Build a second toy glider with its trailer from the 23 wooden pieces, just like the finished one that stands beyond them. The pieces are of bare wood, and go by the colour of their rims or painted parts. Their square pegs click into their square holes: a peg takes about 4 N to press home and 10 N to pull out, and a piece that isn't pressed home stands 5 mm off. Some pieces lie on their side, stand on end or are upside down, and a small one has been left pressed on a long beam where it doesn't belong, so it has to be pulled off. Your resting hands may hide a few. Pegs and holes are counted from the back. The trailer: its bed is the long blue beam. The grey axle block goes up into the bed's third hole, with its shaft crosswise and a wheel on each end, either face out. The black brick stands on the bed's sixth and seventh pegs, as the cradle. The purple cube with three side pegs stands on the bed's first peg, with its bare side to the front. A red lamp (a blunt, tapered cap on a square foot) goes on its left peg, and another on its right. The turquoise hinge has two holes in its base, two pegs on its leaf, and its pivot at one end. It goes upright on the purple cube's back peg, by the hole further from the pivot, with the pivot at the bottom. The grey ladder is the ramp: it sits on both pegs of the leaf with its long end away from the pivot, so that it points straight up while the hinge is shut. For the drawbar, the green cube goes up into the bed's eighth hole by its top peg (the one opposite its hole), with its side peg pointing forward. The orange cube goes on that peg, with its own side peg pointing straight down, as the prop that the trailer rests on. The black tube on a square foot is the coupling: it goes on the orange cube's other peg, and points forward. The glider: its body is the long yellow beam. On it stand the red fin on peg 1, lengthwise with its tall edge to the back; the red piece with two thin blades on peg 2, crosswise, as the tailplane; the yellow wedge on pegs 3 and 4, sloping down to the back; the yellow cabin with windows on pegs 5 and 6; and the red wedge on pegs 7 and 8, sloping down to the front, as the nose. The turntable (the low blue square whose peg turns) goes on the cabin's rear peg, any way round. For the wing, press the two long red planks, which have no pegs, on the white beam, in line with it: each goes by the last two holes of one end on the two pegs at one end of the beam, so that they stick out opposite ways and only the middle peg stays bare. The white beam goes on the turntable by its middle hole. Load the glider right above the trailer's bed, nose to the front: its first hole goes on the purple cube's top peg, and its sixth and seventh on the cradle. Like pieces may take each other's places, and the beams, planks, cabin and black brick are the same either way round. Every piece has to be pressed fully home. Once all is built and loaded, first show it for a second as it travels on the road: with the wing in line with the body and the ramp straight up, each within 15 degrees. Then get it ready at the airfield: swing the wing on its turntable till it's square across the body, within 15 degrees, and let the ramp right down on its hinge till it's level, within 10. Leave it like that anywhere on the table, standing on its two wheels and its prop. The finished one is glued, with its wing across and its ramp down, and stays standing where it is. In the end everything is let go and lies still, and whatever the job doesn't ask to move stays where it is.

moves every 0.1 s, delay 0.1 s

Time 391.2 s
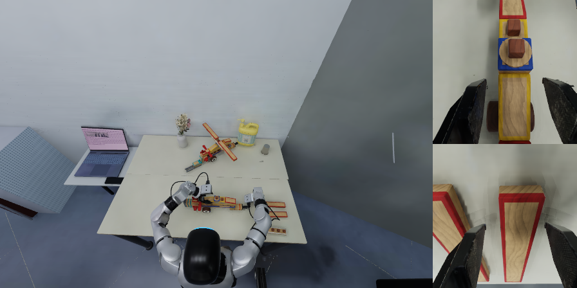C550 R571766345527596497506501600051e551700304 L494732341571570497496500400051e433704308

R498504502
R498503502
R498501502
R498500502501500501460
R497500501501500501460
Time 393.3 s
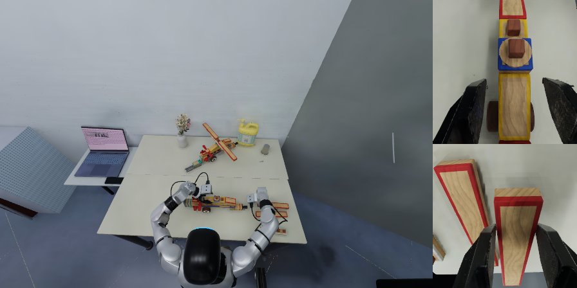C550 R574757338524597497508501600031e558691298 L494732341571570497496500400051e433704308

R519496470
R520497471500500498490
R520497471
R520497471500500498490
R520496471
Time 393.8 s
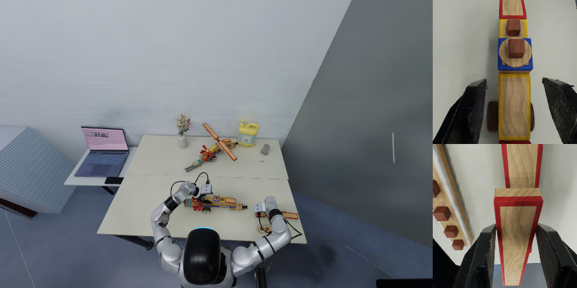C550 R583756324525597496511501599031e566686286 L494732341571570497496500400051e433704308

R520497471500499498490
R520497471
R519497473500499498490
R513498482
R510499486
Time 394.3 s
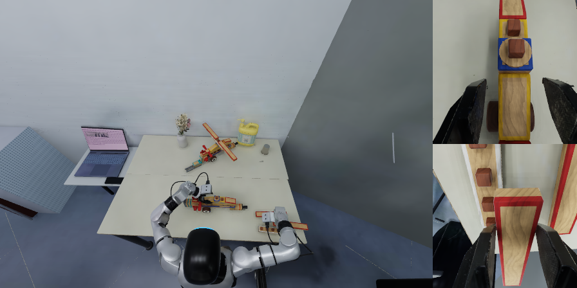C550 R590754311525597496513501599031e569683274 L494732341571570497496500400051e433704308

R509499487
R511499485
R509500488
R508500490499499499490
R505504493
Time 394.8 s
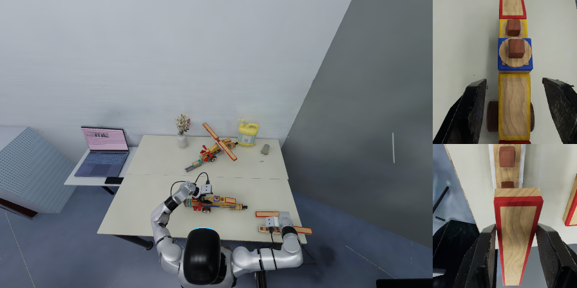C550 R593753306525597497512500599031e570683271 L494732341571570497496500400051e433704308

R504507496
R503509498
R503509499
R503508498
R502506498
